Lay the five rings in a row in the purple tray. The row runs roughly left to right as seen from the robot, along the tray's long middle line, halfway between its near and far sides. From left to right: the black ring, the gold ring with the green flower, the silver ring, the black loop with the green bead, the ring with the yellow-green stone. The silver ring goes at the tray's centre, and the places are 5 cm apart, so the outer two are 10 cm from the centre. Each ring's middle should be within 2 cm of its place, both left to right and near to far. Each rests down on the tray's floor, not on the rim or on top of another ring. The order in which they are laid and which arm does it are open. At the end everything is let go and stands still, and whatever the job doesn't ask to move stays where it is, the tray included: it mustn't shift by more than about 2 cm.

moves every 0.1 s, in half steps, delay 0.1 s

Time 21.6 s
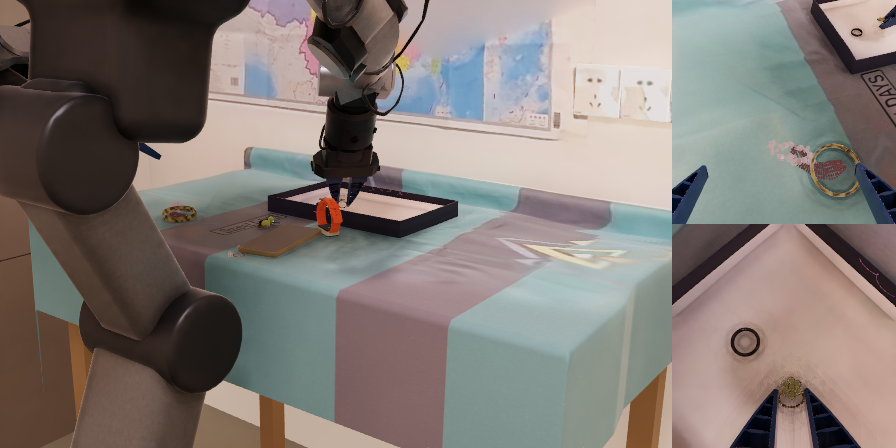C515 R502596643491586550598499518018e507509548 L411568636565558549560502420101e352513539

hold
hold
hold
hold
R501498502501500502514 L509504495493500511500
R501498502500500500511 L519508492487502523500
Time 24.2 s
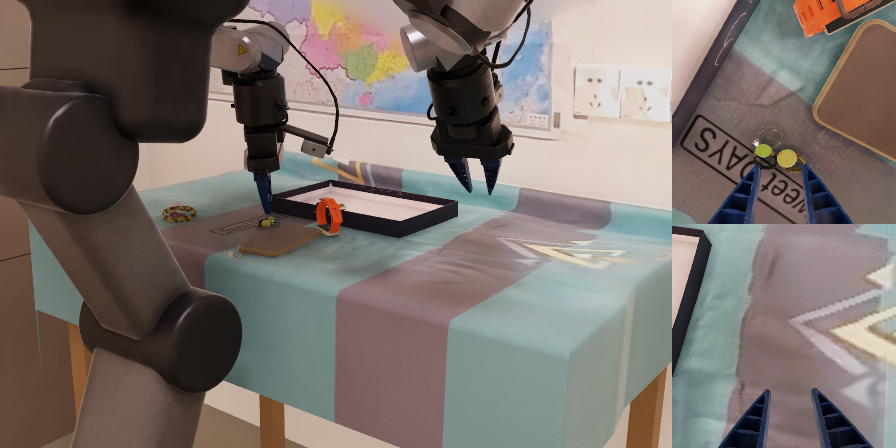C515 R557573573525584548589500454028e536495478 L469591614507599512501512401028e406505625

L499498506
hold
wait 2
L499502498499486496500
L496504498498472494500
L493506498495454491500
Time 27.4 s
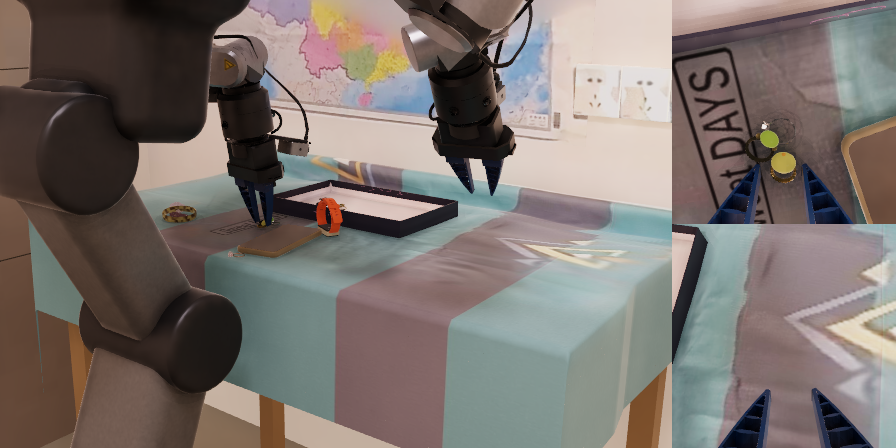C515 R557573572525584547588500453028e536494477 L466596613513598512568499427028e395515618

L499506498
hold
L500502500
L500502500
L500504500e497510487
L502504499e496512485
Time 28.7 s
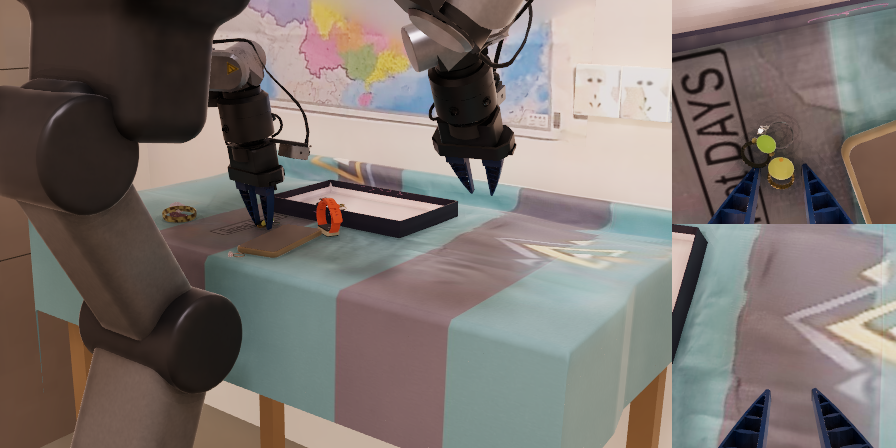C515 R557573572525584547588500453028e536494477 L466598613514598512568499427028e395518614

L497502500500500500484
L497500500500500500491
L499500498500500500495
L495474497500500500495
L493448495500500500495
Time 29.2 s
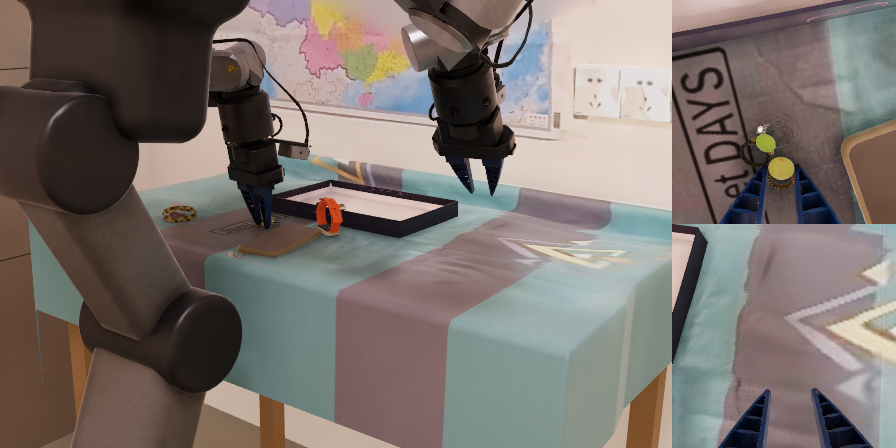C515 R557573572525584547588500453028e536494477 L466597612513598511568499427017e395518614

L530426509505510491505e504488515
L565416525509522483500e520478522
L602444542513530477500
L623478554517532474500
L631496545516532472500
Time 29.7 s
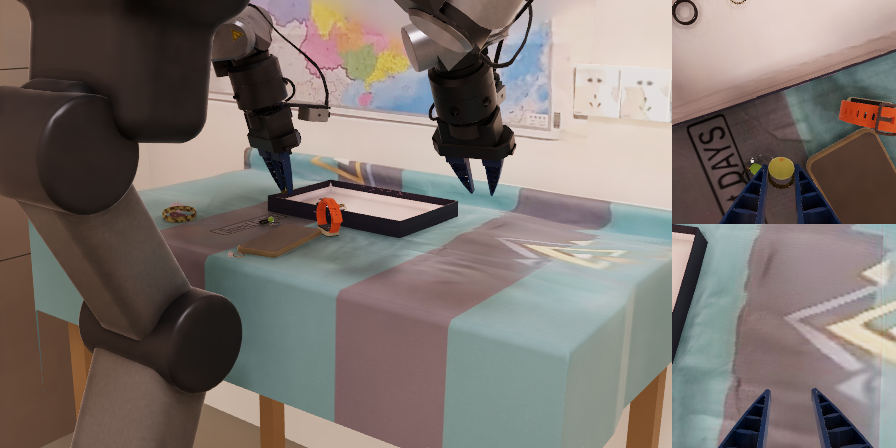C515 R557573572525584547588500453028e536494477 L480582618528595515554497416017e399514618

L631504532515534473500
L632510516512534473500
L632512501511534471500
L629522490508532471500
L625532488508530471500
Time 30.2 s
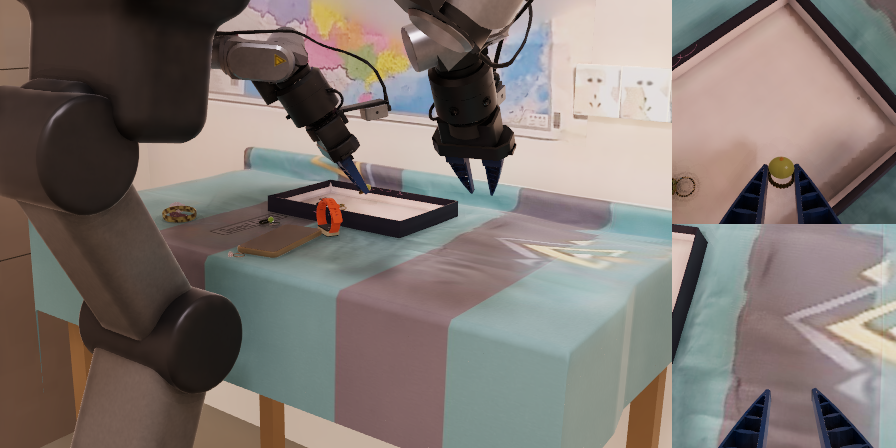C515 R557573572525584547588500453028e536494477 L515585623556582512524497403017e413513615

L582544492506518482500
L540552496504508492500
L516540498
L504524499
L504508499
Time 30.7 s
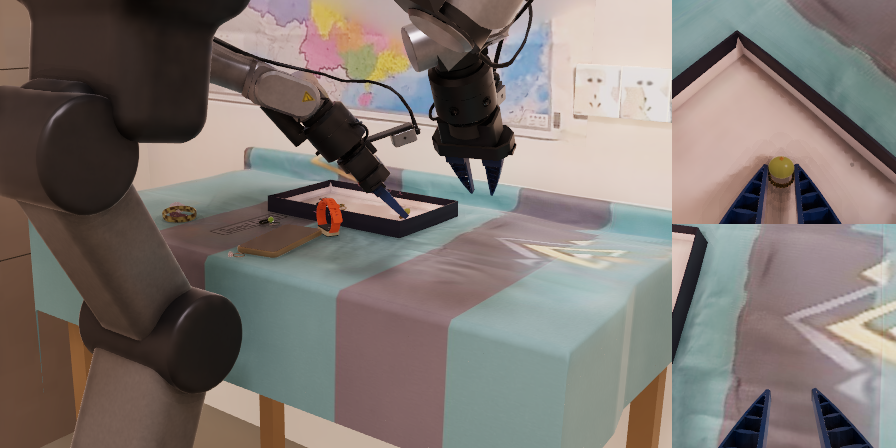C515 R557573572525584547588500453028e536494477 L530595622566575507512499401017e426513607

hold
L503498498
hold
hold
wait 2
L500498500500500500514
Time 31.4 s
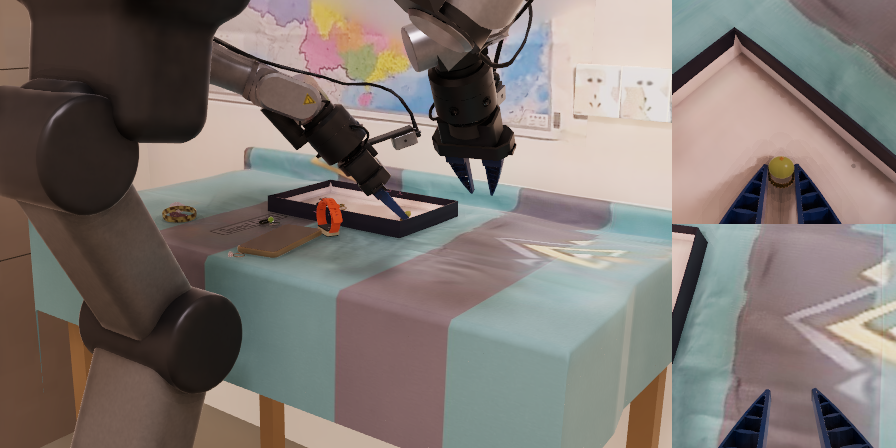C515 R557573572525584547588500453028e536494477 L531596621566575507511499401017e426513607

L500498500500500500511
L492478503500500503506
L484460505
L440460511499502518500
L397472514497502532500
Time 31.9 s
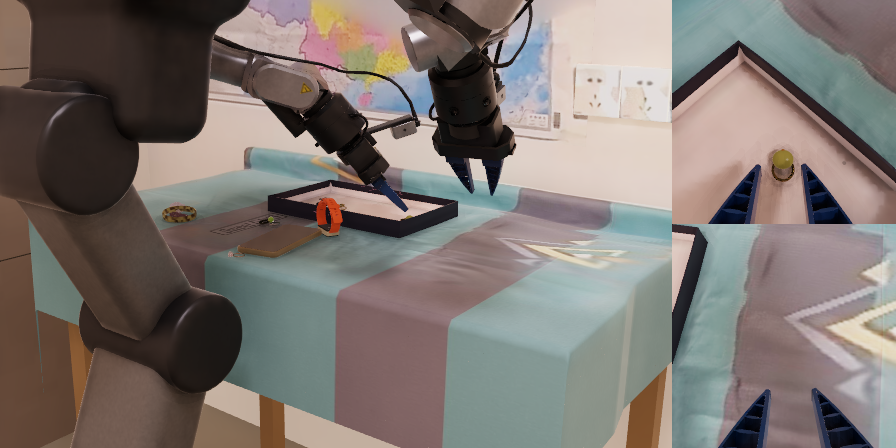C515 R557573572525584547588500453028e536494477 L528590621564577506511499401027e423512611

L380480518497502538500
L375486512497504538500
L373490503497504538495
L372494496497504538495
L376498485497504538495
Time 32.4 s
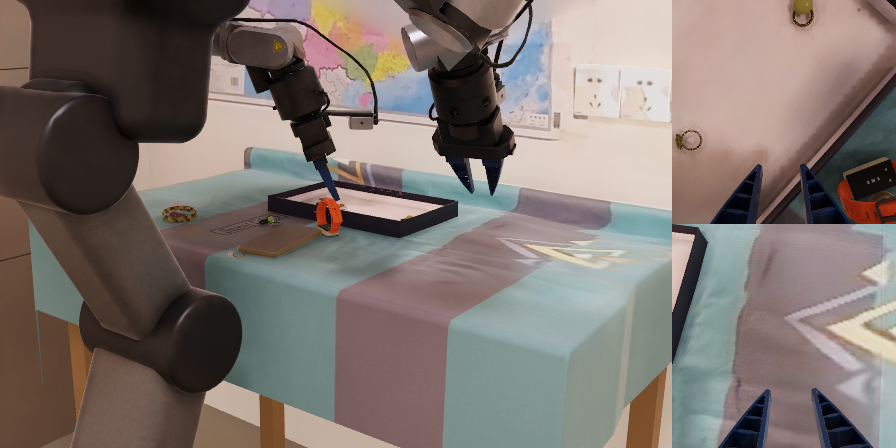C515 R557573572525584547588500453028e536494477 L493587623530595501508499400023e410506623

L377502479498504540500
L401512481498504530500
L426520487499502521500
L455524492499500511500e493488511
L481522495e500484510
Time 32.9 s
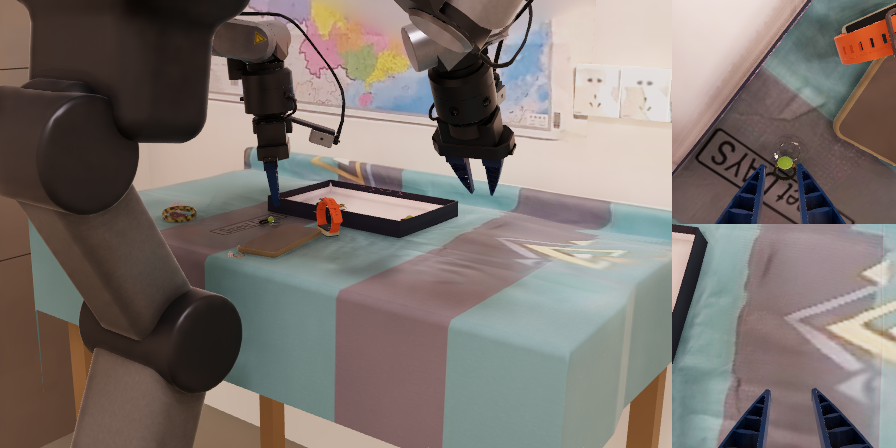C515 R557573572525584547588500453028e536494477 L470590618507600499506498400021e405503626

L494510505
L496502501
hold
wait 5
L498508501500504500500
L498518501500508500500
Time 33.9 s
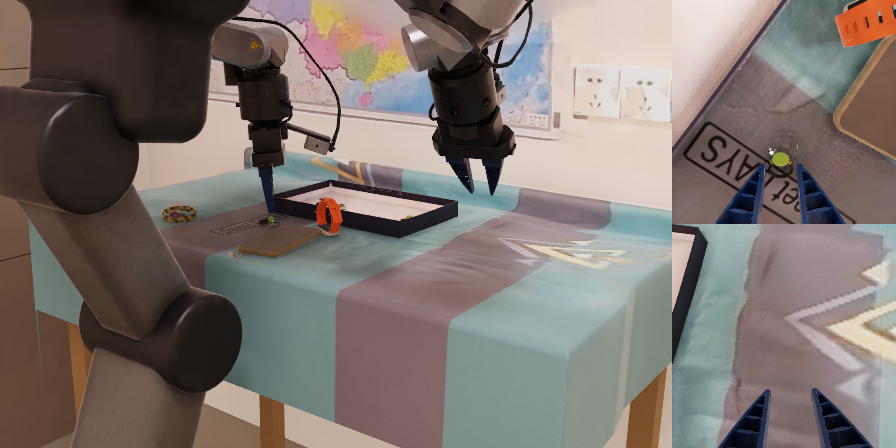C515 R557573572525584547588500453028e536494477 L470592619508600499505499400021e405502627

L499524498500508500500
L499524496
L499518498e510496500
L500512500e510492503
L501506502
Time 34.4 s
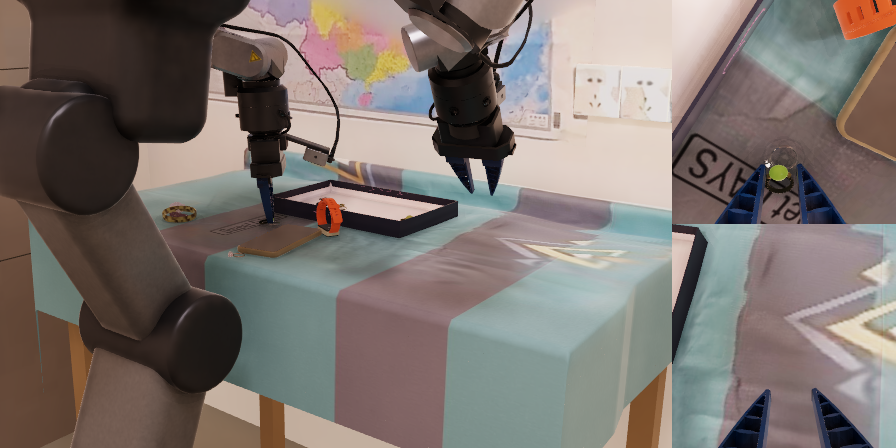C515 R557573572525584547588500453028e536494477 L469596618507600499501499400021e406502626

hold
L500502500500500500488
L502500499500500500488
L502500499500500500493
hold
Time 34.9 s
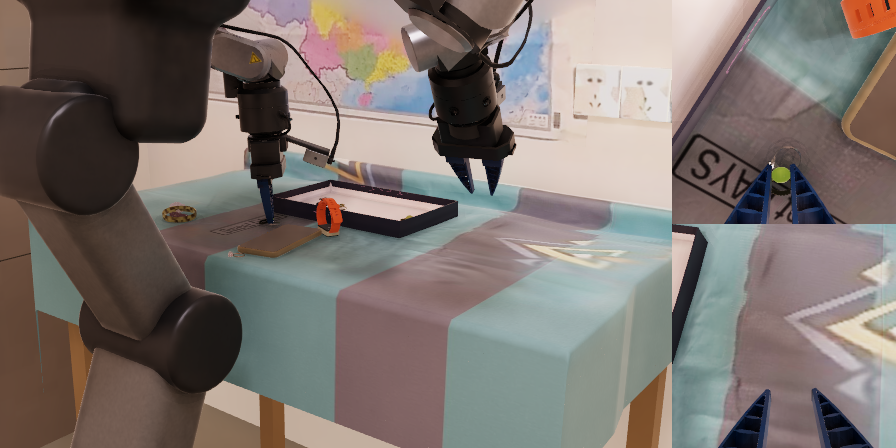C515 R557573572525584547588500453028e536494477 L469597619507600499501499400012e406502627

hold
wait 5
L506478501
L512454503
L548430513501500492500
L576420519502496483500
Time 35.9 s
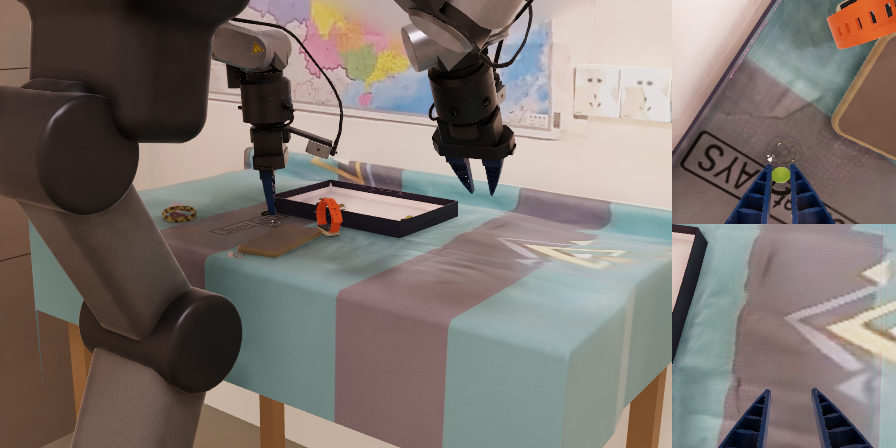C515 R557573572525584547588500453028e536494477 L473589619509600499501499400012e408500627

L605446524502494470500
L622480526502492463500
L625502527502492463500
L625510527502492463500
L618524524501492466500
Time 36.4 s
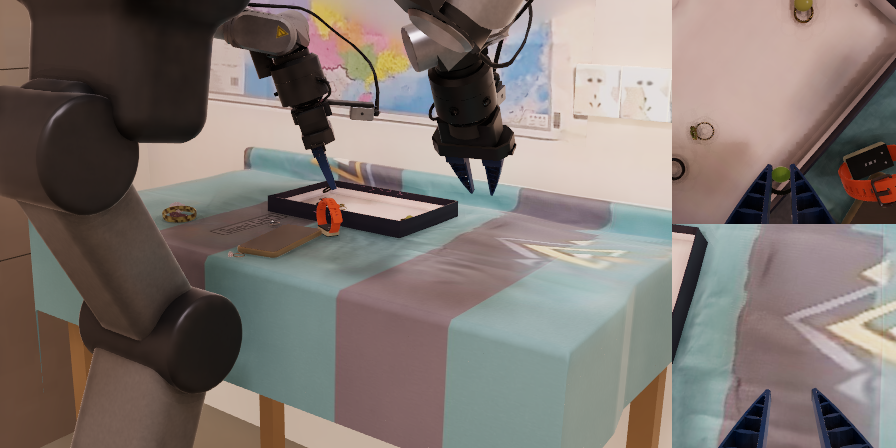C515 R557573572525584547588500453028e536494477 L501583625536593502507500400012e415499625

L614532522503492468500
L575540515501494479500
L537544509500496487500
L514534505
L503524500
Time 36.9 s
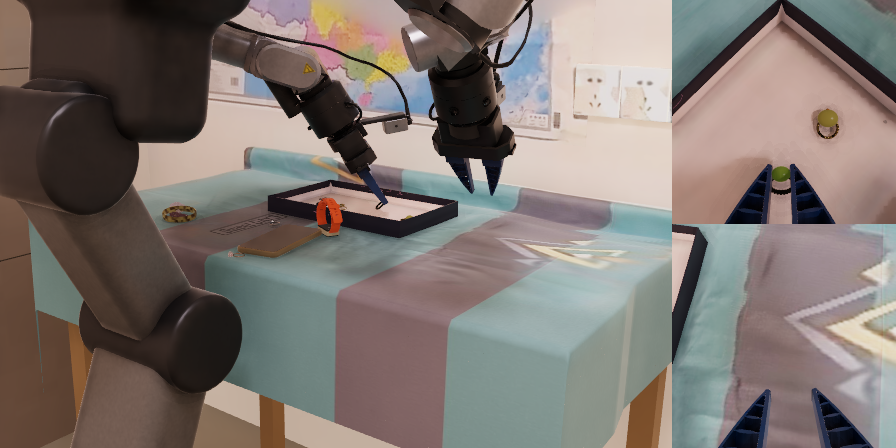C515 R557573572525584547588500453028e536494477 L522591630554584506511500401012e425505616

L500510500
hold
hold
hold
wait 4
L501500502500500500511
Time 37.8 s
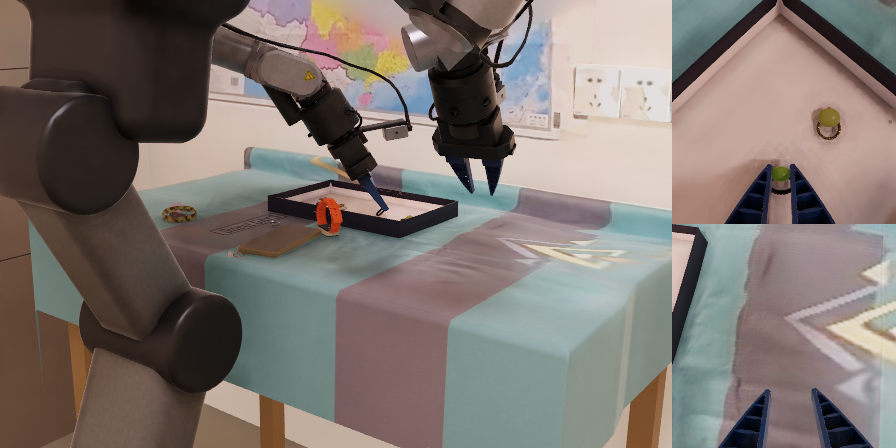C515 R557573572525584547588500453028e536494477 L522593629555584505511499401012e425506615

L501498502500500500511
L488482497499504506507
L475464491500508510500
L433466486504526525500
L395478476504542538500
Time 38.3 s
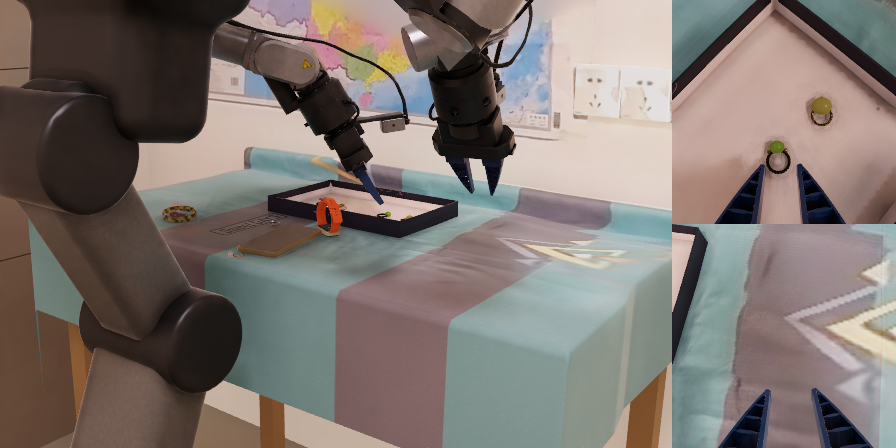C515 R557573572525584547588500453028e536494477 L517589628549587502506500400021e423504618

L376488475506546541500
L375492473509548541500
L371498471512550541500
L373500475514550540500
L397516479509538531500
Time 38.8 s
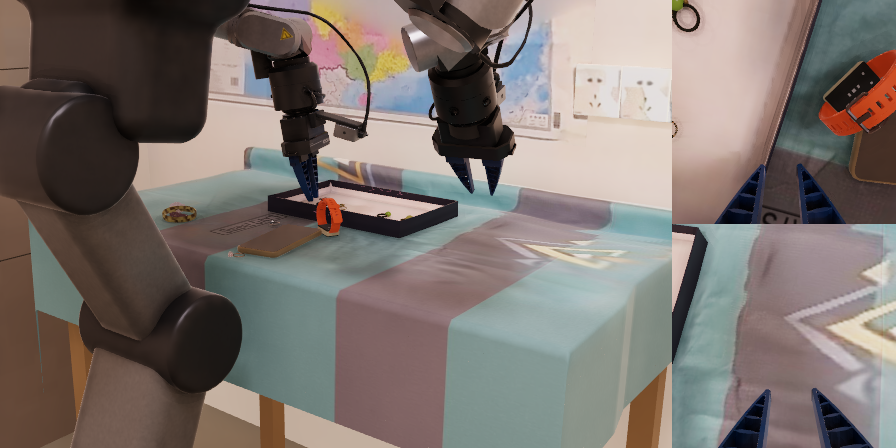C515 R557573572525584547588500453028e536494477 L482587620510599497459501409021e416497627

L424528484506526521500
L455528492504512512500
L479526496502504506500
L494514499
L496506498
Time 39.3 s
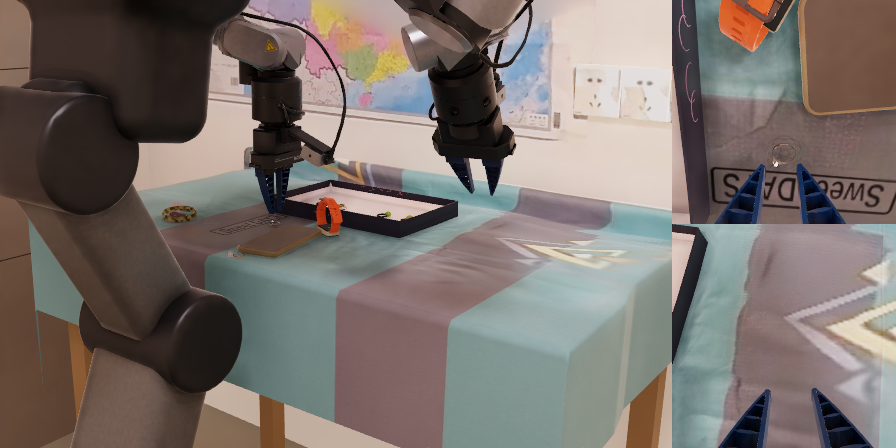C515 R557573572525584547588500453028e536494477 L472592618500600500449500414021e414497627

hold
hold
L500504500500500500507
L500508500500500500507
L499510498
L499510498
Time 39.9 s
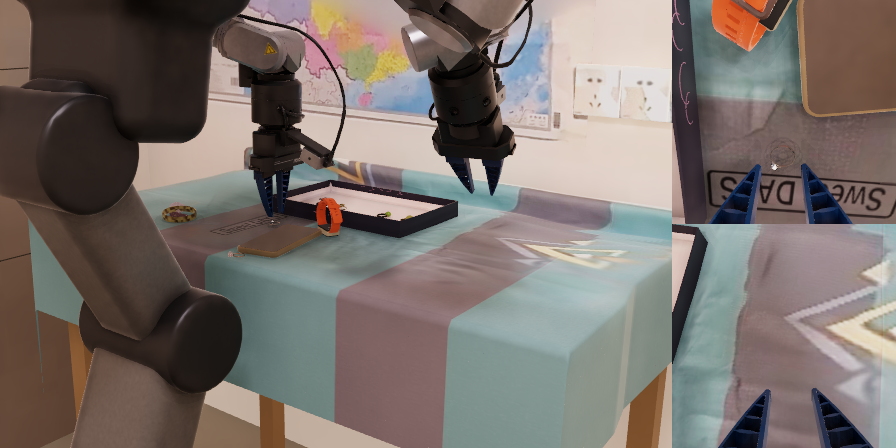C515 R557573572525584547588500453028e536494477 L472593618500600500449500414027e415497627

L500508500
L500508500e508492501
L500510497e508490501
L501506502
L500506500
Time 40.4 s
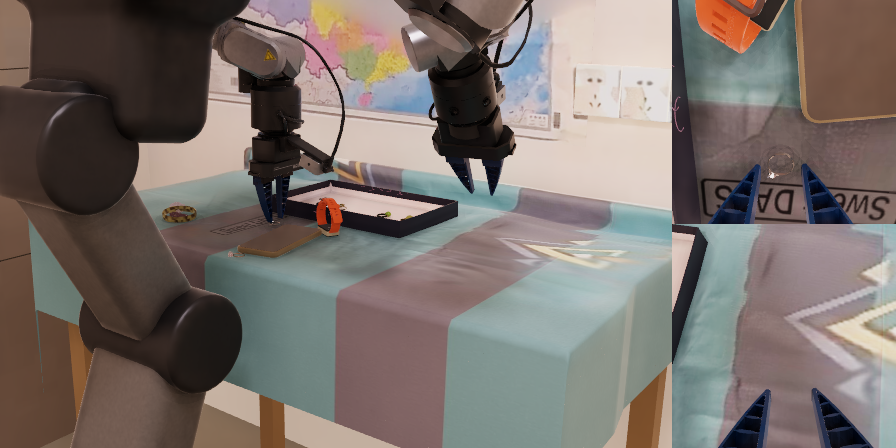C515 R557573572525584547588500453028e536494477 L471596618500600500449500414028e416497627

L502508499
L502510499
L500508500
L500506500
L499504498
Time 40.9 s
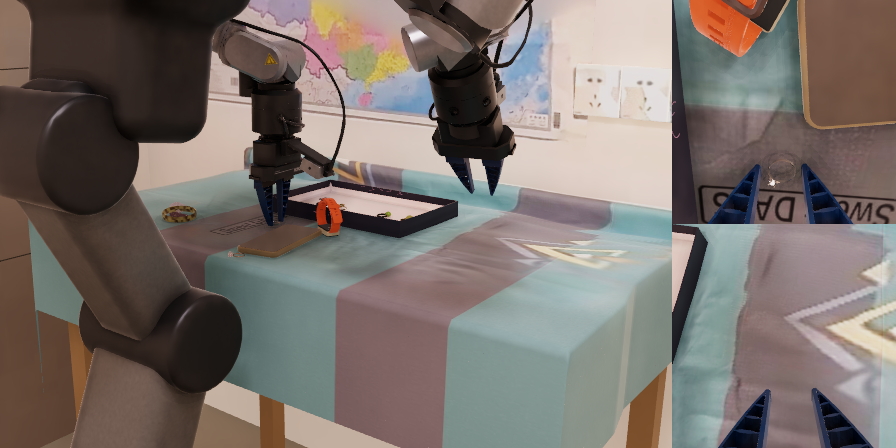C515 R557573572525584547588500453028e536494477 L472597618500600500449500414028e416497626

L499504498
hold
L500504500
L500504500
hold
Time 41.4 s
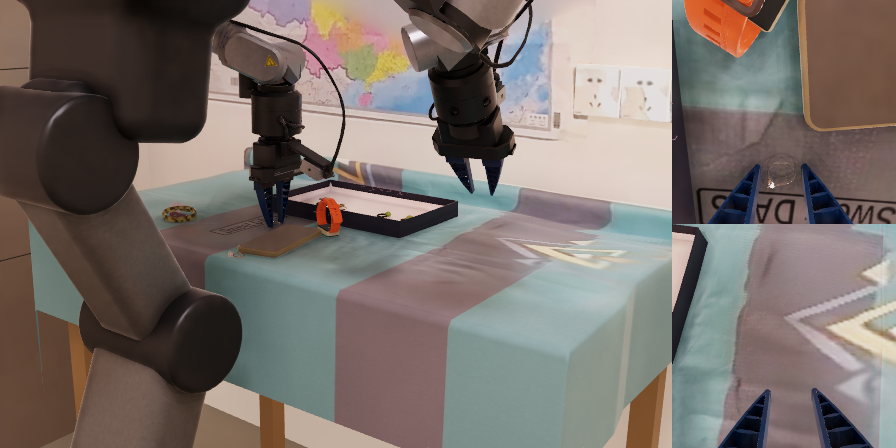C515 R557573572525584547588500453028e536494477 L472598618500600500449500414028e416498626

L500500500
hold
L500498500
L500496500
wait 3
L498500504500500500486
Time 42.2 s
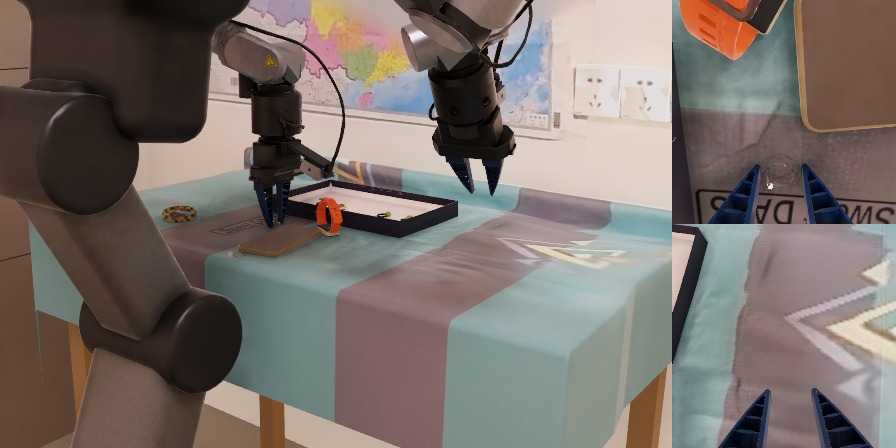C515 R557573572525584547588500453028e536494477 L472598617500600499448500414028e416498626

L498500504500500500486
L498500501500500500492
hold
L500478500
L500456500
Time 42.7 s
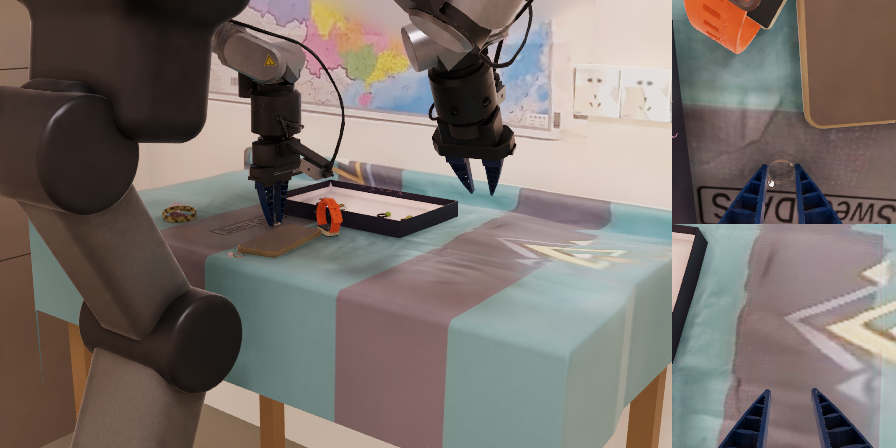C515 R557573572525584547588500453028e536494477 L471597618500600499448499414018e416497627

L525426513498488491506
L547410521496478485500
L582440543493464475500
L606478551491452466500
L609506555490446465500
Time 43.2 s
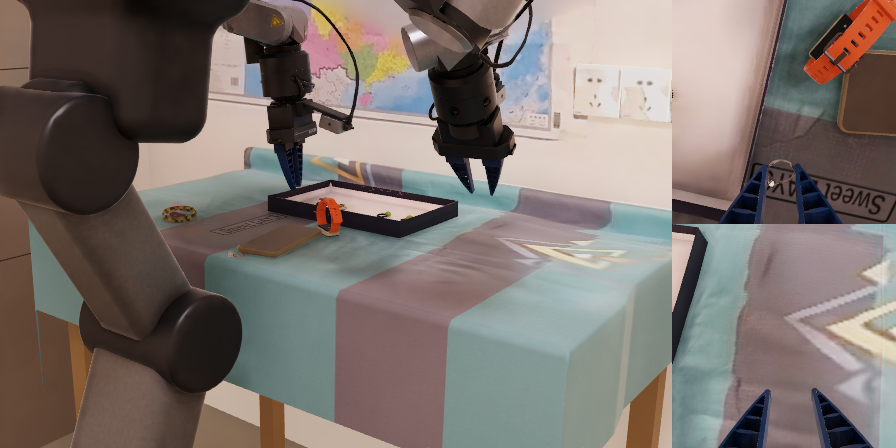C515 R557573572525584547588500453028e536494477 L484582624514599497467502406018e415491630

L611516551492448463500
L599534549494452467500
L590546544495458468500
L551552523498474481500
L519550508499490493500
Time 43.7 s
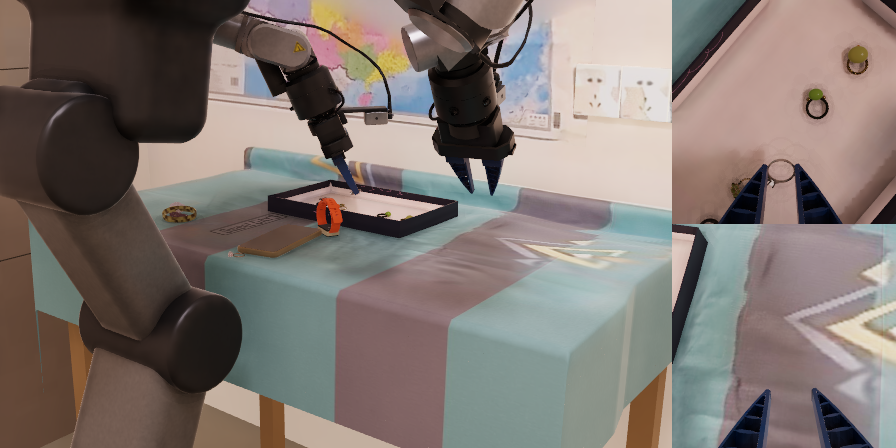C515 R557573572525584547588500453028e536494477 L509588637543590504509500400018e420499623

L507536499
L500524497
L500510497
L500504497
hold
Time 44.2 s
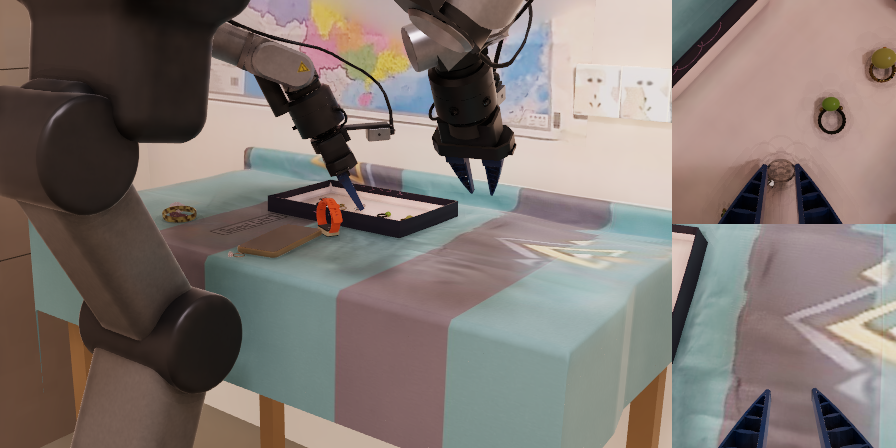C515 R557573572525584547588500453028e536494477 L510595638545589505512500401018e423503619

hold
hold
hold
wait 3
L500500500500500500514
L500500500500500500511
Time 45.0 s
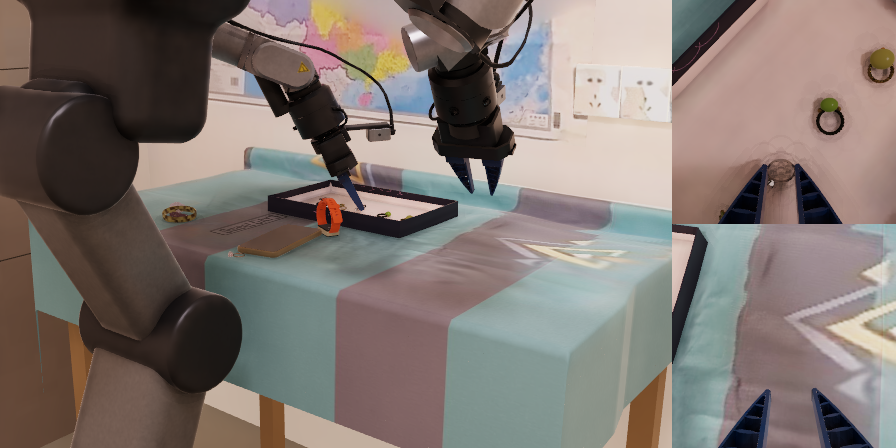C515 R557573572525584547588500453028e536494477 L511595637545589505512499401020e422503620

L492476499500500500506
L485454497
L455430507501492502500
L429414513501484502500
L399436523504472499500
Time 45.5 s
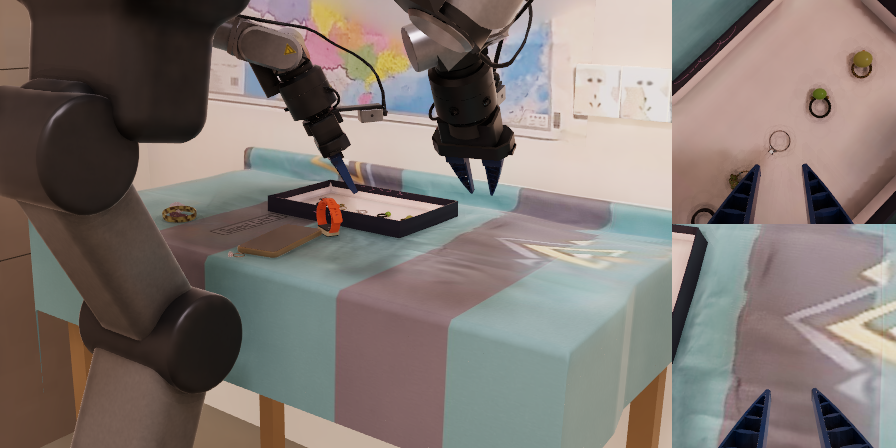C515 R557573572525584547588500453028e536494477 L505584637545589506517498401028e413499626

L381464530504462499500
L369482527503458498500
L371480530503456495500e376510491
L373482529503458495500e379516475
L377484528502458493500
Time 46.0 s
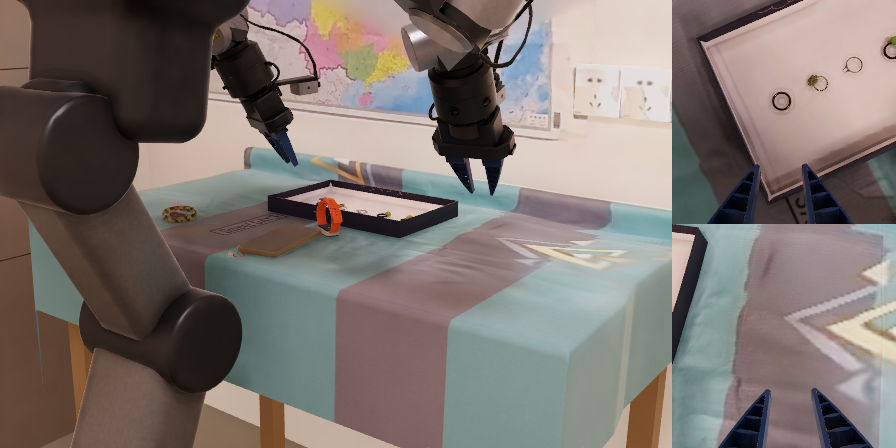C515 R557573572525584547588500453028e536494477 L471574645542587527555500416028e382497630

L405488521503470495500
L430492514503480498500e434516465
L465496507502490499500e465522472
L486502501
hold
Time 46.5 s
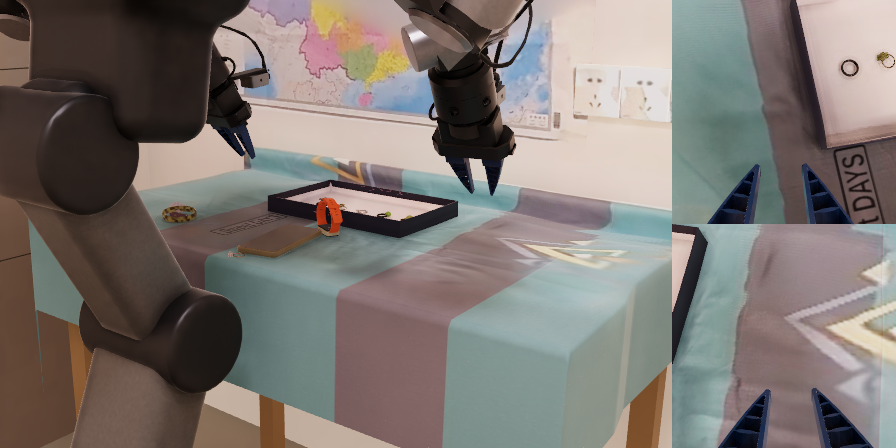C515 R557573572525584547588500453028e536494477 L456572649539585535568499427028e366498624

hold
hold
hold
hold
hold
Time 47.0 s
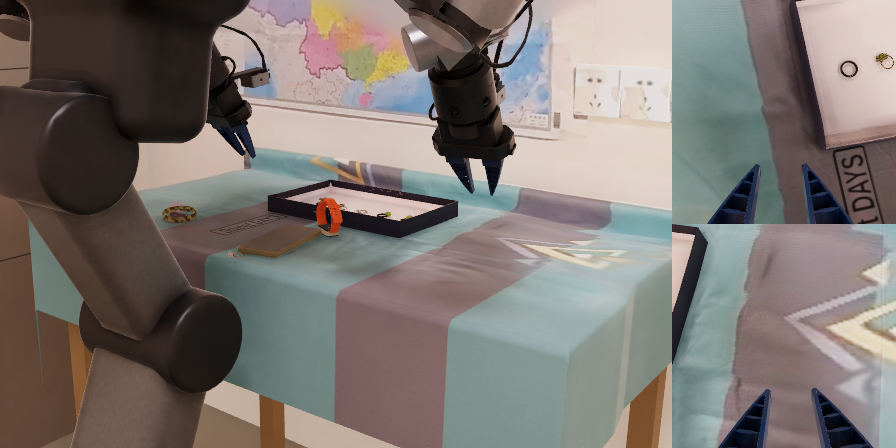C515 R557573572525584547588500453028e536494477 L457572649539585535568499427028e366498624

hold
hold
hold
hold
hold
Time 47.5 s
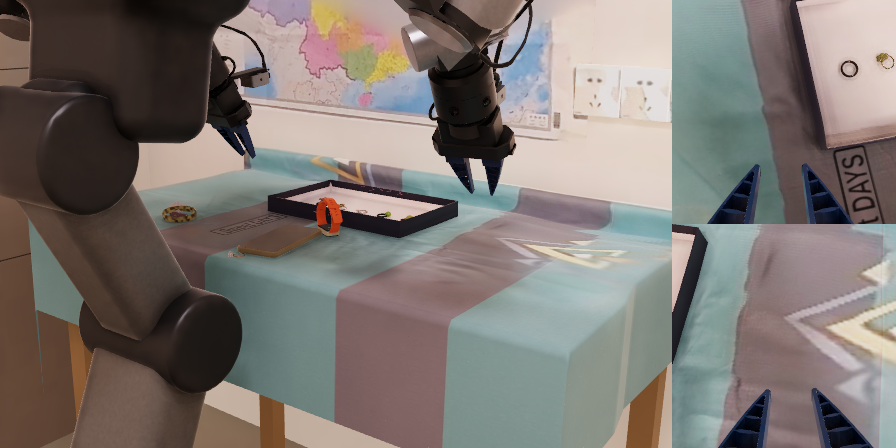C515 R557573572525584547588500453028e536494477 L456572649539585535568499427028e366498624

hold
hold
hold
hold
hold
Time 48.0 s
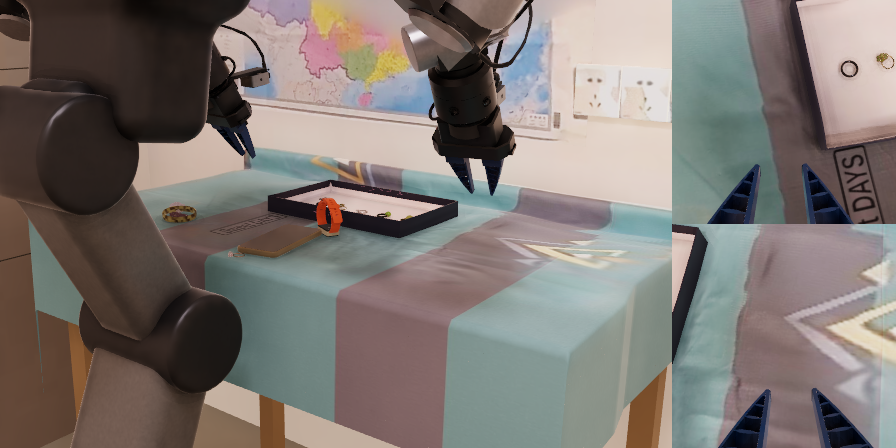C515 R557573572525584547588500453028e536494477 L456572649539585535568499427028e366498624

done
